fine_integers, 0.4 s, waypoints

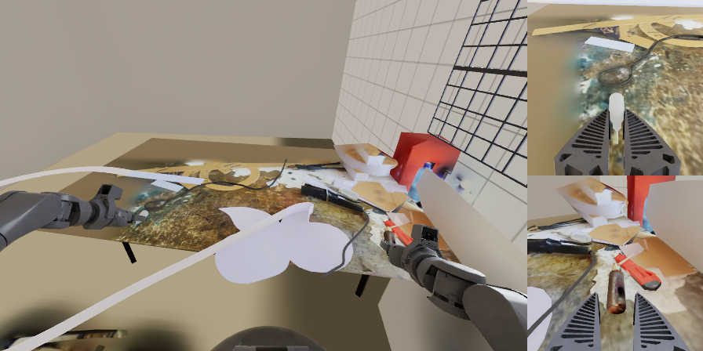R 377 -412 38, 78 -25 -57, -36 -93 -8, 61. L 514 512 30, 70 -5 -71, -7 -100 0, 23. Base. Camera -119 26 599, 86 0 -50, 0 -100 1
37684,-41220,3792,26451,-5557,14030,6086,51439,51187,2952,28795,-963,11791,2328,0,0,0

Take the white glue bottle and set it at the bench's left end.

38284,-41418,2392,26440,-5559,14033,6150,51439,51187,2352,28765,-1025,12001,5570,-5,5,0
